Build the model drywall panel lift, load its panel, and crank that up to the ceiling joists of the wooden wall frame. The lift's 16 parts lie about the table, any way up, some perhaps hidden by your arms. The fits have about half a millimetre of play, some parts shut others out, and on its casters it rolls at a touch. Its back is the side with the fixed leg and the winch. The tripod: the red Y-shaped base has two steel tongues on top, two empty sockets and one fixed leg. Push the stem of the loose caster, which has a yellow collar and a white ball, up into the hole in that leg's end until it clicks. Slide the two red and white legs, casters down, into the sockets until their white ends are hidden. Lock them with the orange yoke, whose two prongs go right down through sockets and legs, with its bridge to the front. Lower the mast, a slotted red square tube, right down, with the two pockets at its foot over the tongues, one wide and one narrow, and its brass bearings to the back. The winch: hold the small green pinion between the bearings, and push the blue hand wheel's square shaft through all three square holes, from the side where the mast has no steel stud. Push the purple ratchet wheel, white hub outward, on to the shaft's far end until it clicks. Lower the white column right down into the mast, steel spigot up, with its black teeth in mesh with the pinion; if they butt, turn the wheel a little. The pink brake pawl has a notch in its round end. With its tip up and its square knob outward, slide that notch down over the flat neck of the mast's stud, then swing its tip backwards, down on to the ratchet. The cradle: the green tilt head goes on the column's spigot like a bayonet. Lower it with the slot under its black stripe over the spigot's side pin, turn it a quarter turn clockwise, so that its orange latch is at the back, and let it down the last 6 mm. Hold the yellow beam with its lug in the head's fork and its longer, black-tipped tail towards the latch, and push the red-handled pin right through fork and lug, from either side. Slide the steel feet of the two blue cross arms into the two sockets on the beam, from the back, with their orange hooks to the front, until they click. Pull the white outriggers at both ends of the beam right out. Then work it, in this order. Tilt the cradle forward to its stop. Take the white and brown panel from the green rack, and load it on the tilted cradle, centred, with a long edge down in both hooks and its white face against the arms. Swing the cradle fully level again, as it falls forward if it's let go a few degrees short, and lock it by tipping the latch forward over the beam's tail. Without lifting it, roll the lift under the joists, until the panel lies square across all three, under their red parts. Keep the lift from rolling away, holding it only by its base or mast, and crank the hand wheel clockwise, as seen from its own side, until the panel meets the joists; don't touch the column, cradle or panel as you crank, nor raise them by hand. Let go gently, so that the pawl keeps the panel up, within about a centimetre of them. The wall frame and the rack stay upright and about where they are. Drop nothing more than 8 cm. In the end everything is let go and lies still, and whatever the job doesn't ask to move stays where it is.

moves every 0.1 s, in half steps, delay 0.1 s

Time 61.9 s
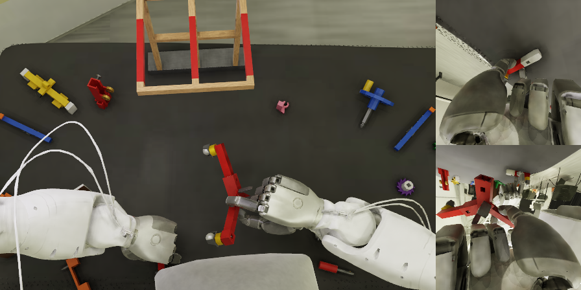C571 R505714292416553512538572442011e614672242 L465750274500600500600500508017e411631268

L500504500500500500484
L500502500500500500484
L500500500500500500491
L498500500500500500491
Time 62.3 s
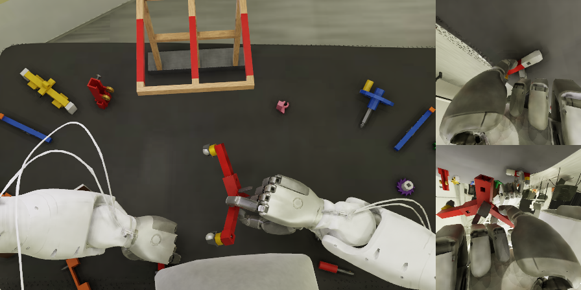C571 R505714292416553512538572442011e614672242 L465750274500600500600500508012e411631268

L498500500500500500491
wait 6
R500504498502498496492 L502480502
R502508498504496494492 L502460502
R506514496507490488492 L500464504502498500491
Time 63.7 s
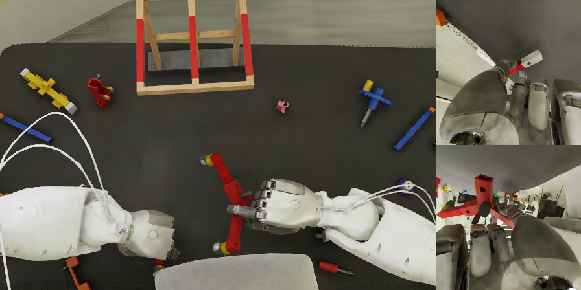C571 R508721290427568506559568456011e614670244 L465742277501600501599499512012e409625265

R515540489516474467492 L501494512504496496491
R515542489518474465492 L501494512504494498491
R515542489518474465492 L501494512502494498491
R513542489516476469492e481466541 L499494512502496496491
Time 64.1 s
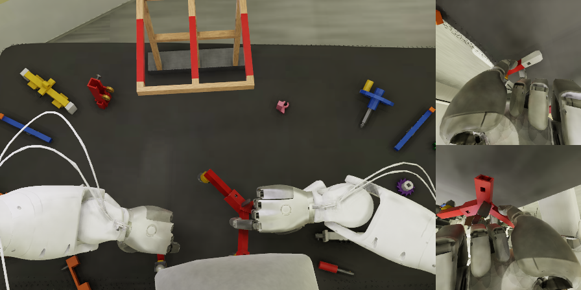C571 R511731287446584503582553478011e612667248 L466740279503600504599496516012e409623264

R513542491514478473492e477462545 L499494512502496496491
R508540496511482479492 L502496508
R506544496507486484492 L502498506500496500491
R502524498504494492492
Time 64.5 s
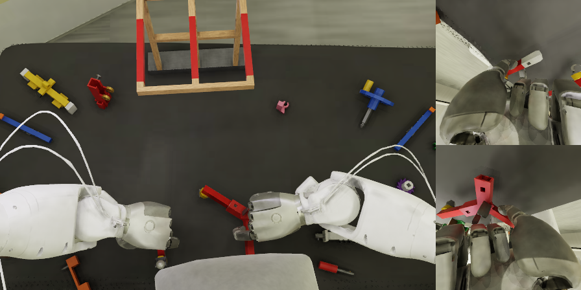C571 R514741285463593505593537496011e608662255 L466739281505600505598494519012e408623263

R500504498e493488510
Re495486510
hold
hold
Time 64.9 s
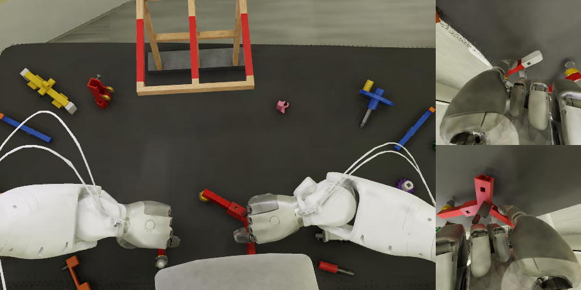C571 R514743285465594505594535498011e607661257 L466739281505600505598495519012e408623263

hold
R500504500
R500506500
R498508500
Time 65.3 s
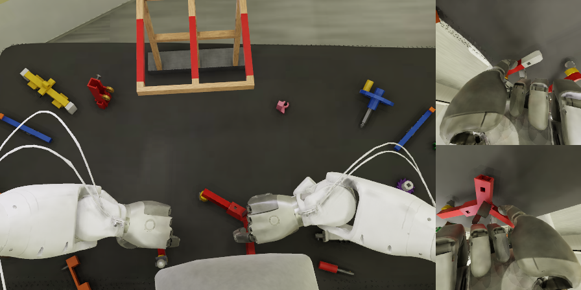C571 R514743285465593505594535498011e607661257 L466739281505600505598495519012e408623263

R500508500e485474523
R500506500e480468527
R500502504
R500504502
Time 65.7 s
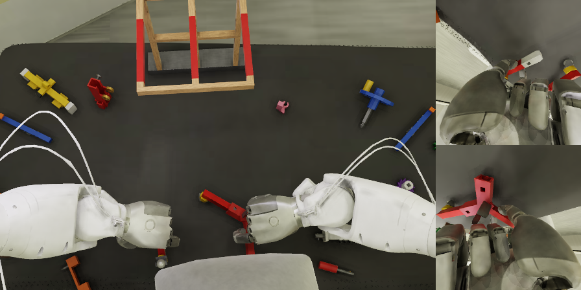C571 R514745285465593505593535498011e604658260 L466739281505600505598495519012e408623263

Re494494508
hold
hold
hold
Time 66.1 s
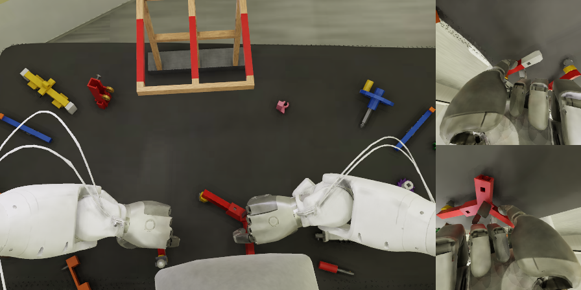C571 R514745285465593505594535498011e603657261 L466739281505600505598495519012e408623263

R500500500500500500518
R500500500500500500518
R500500500500500500512
hold
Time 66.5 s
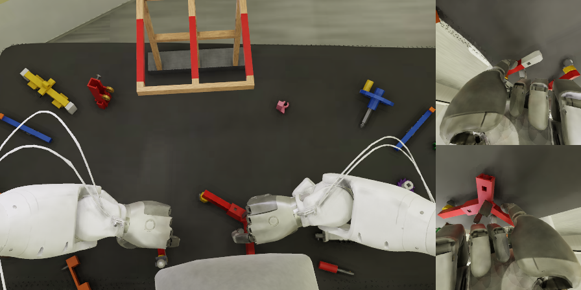C571 R514745285465593505593536498022e603657261 L466739281505600505598495519012e408623263

hold
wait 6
R508476500498502502500 L502498500500500498491
R516452499 L504494502498498496491
R520442503493510510500 L513486509495492490491
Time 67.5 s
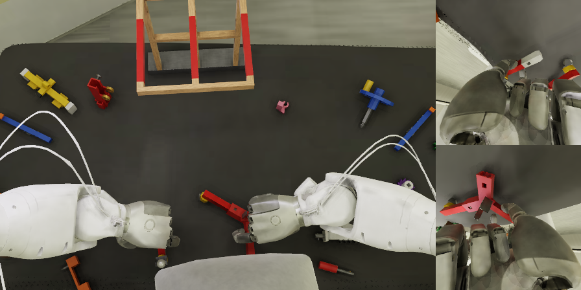C571 R515741285464593505593536497023e605655260 L466739282505600505598494520012e408624263

R518440507489516517500e525460481 L523478513493488484491
R513444511484522525500e521468481 L533470516489486477491
R507444516482528531500 L541462521486482471491
R507454514480530531500 L543462523486478469491
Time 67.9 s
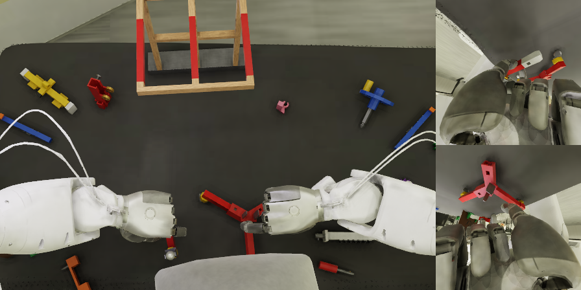C571 R518728287450587502585549480023e611650255 L472733285520598499593482531012e406625262

R503460514480530533500 L543466523486478469491
R501470514480530535500 L543470523486480469491
R501480512480530535500 L543472523486480469491
R502486508482528533500 L543478523486480471491e484544497
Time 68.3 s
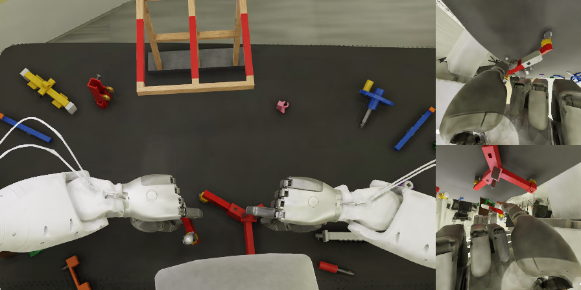C571 R518721290432573503565562457023e615652250 L480727290540591494582467546012e404629262

R504490508482528533500 L543482523486480471491e484550495
R506494504480530535500e512546469 L541486523486478471491
R506496500480530535500e512552463 L541490521486478471491
R510496499480530533500 L543494521486480471491
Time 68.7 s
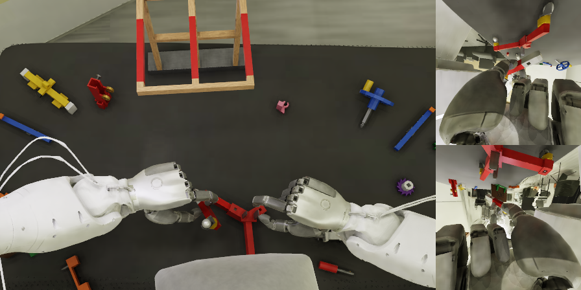C571 R519717292415551512531568434023e617661244 L491722296563577493562455565012e402640262

R510492501480530535500 L543498521486480471491e500566500
R510492501480530535500 L543502521486480469491e498576496
R510492501480530533500 L539506522486480471491
R508488504480530535500 L543504521486480471491
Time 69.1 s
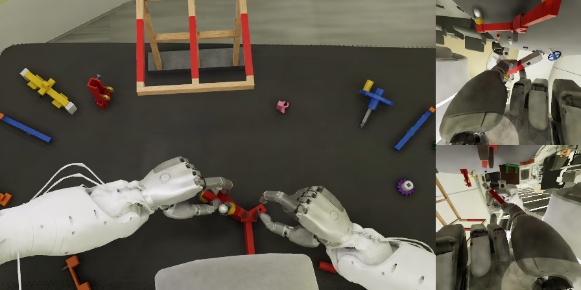C571 R521715293409530527496561421023e618674232 L500721301580560497540451578012e403653263

R506486504478528535500 L543506521486480469491e516576495
R502496500487516519500 L523506509493490484491e505552490
Re495514484 L504504498
hold
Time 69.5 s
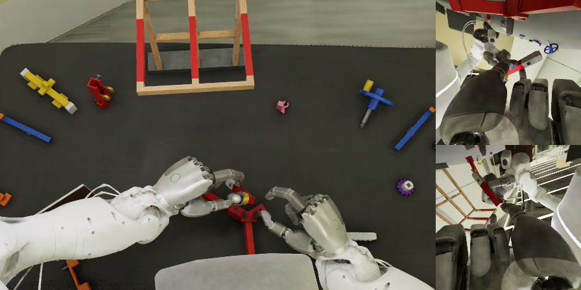C571 R522713294409517539473549417023e616683222 L507722304588547502523452585012e406664263

hold
hold
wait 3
R494500504
R486502505
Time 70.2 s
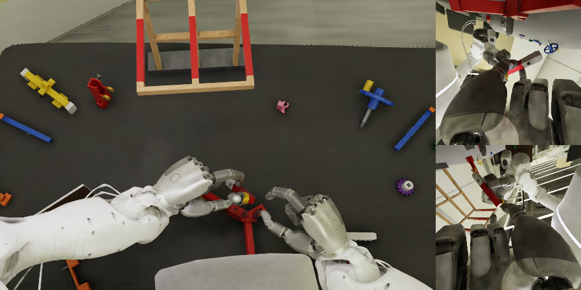C571 R521713294410517539473549417023e616684221 L507722304588547502523452585012e406664263

R486502505
R488502505e485526481
R488502505e481530475
R490504501
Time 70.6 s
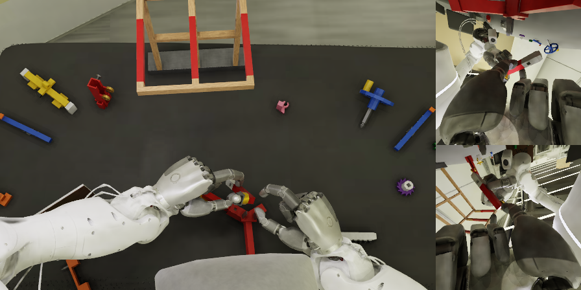C571 R518713295409517539473549417023e613688220 L507722304588547502523452585012e406664263

R492500504502502502500
R492502504
R492502504e483522477
R492500504e482526471
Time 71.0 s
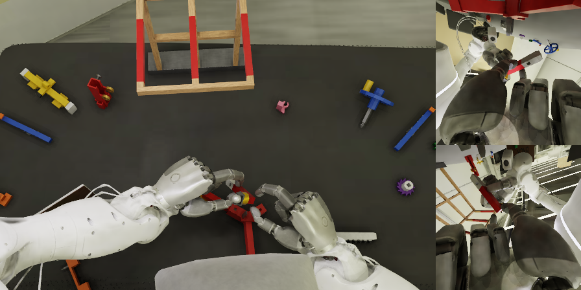C571 R516713296410516540472550418023e611691219 L507722304588547502523452585012e406664263

R492502500
R494502502
R494502504
R494500504e483518479
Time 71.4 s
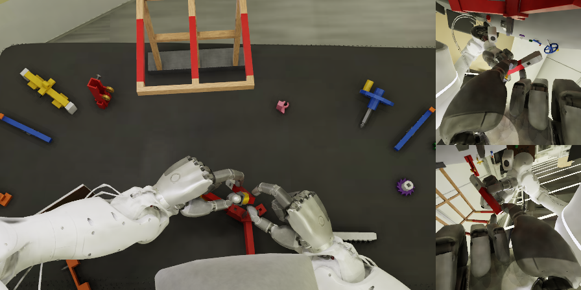C571 R515714296410516540472550418023e608694215 L507722304588547502523452585012e406664263

R494500502e482522473
R494502500
R494500502
R494502504
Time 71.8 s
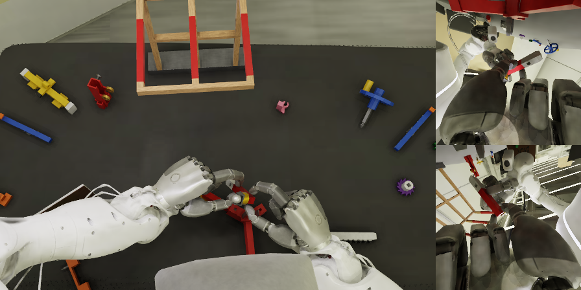C571 R514714297410516540472550418023e606697212 L507722304588547502523452585012e406664263

R494502504e483516485
R496500502e483516481
R498500498500500500488
R498500500500500500488
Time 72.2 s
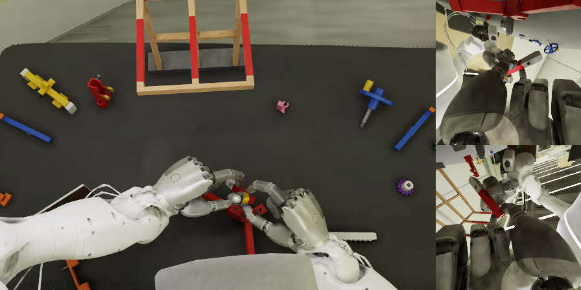C571 R513714298410516540472550418021e603700211 L507722304588547502523452585012e406664263

hold
hold
hold
hold
R500500500500500500487
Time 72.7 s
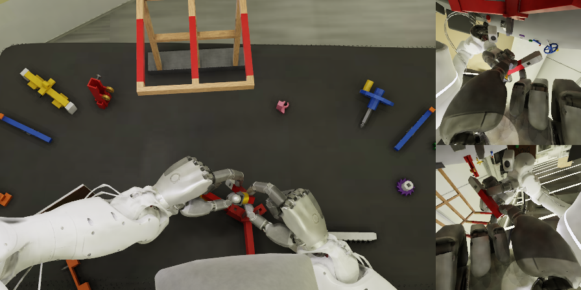C571 R512714297410516540472550418014e603700210 L507722304588547502523452585012e406664263

R500500500500500500487
R500500500500500500490
R500500500500500500490
R500500500500500500490
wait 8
L500500500500500500517
L500500500500500500517
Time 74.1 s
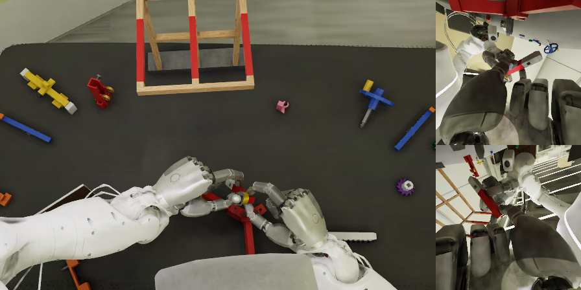C571 R512714297410516540472550418013e603700210 L507722304588547502523452585012e406664263

L500500500500500500510
hold
hold
hold
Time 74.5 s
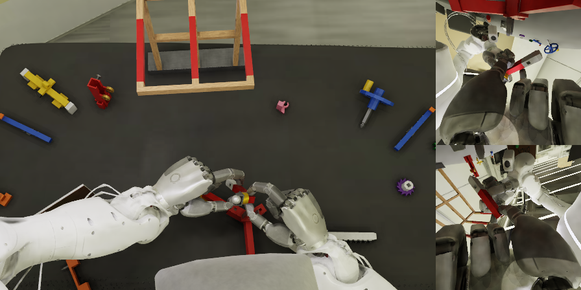C571 R512714297410516540472550418011e603700210 L507722304588547502523452585023e406664263

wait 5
L494496500
L488494501
L486494501
L488494499e478516473
L490494499e478522471
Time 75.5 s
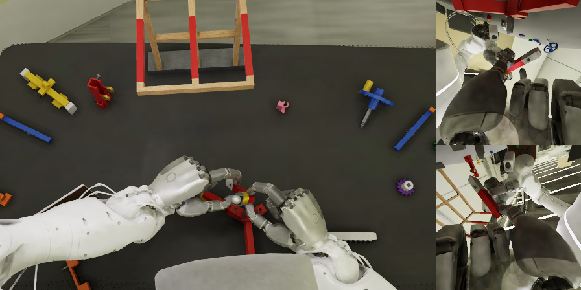C571 R512714297410516540472550418011e603700210 L505721304588547502523452585023e404663262

L488498499
L494498500
L494498500
L494496500e489514481
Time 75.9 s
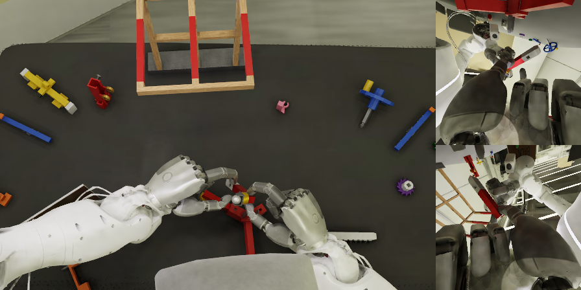C571 R512714297410516540472550418011e603700210 L503720304588547502523452585023e401665258

L492496502e487516477
L490500499
L494498500
L494498500
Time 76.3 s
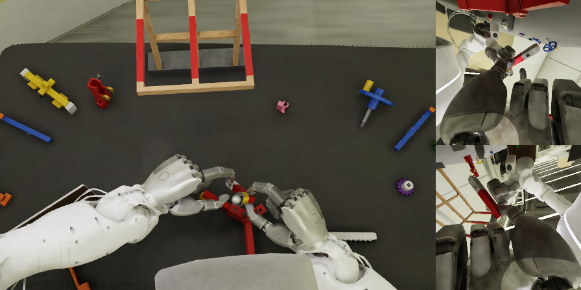C571 R512714297410516540472550418011e603700210 L502719304588547503523452585023e399667255

L492496500
L492496500e489510483
L494496500e489512481
L492498498
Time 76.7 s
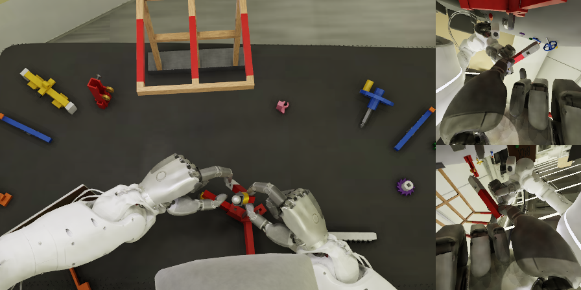C571 R512714298410516540472550418011e603700210 L500718304588547502523452585023e398667253

L492498500
L496498500
hold
hold
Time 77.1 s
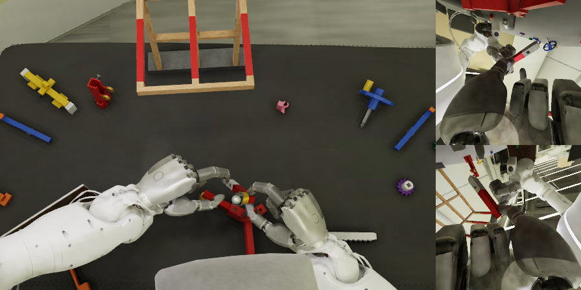C571 R512714297410516540472550418011e604699210 L499718304588547502523452585023e397667252

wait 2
R528500504494500496492 L502512498493500522500
R554500507486500493492 L506524496487502541500
R558500508487502489492 L508524496487502545500
R552500503491500487492 L508522496485502547500
R546500501493500488492 L508522496485502547507
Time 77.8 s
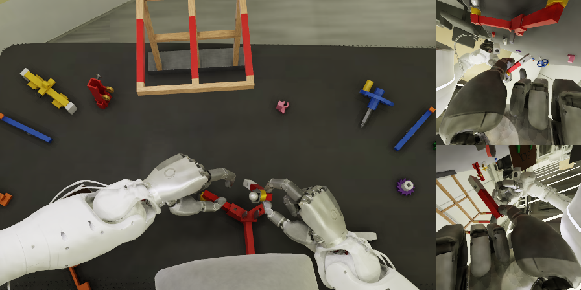C571 R522714299411524539474545414011e611692209 L501723303570571496536470588023e396661254

R540500498495500488492 L510522495487504547507
R540502500497502490492 L510522495487504547506
R542504503498502492492 L510524495487504545500
R542504503498502494492 L510524495485504545500
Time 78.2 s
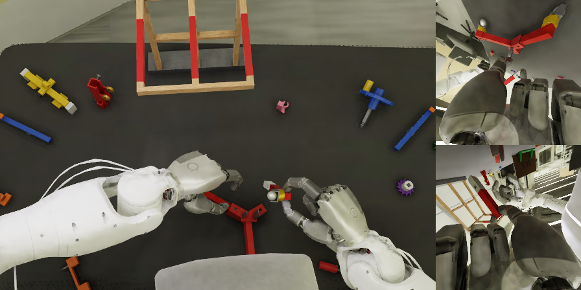C571 R532714299414532539477544413011e617684208 L502728302540590485545494589031e401656261

R542500501498500492492 L510524495485502547500
R540494498498500492492 L512524495487504547500
R540490496498500492492e521462491 L512524495487504545500
R522494497 L508512496492502526500
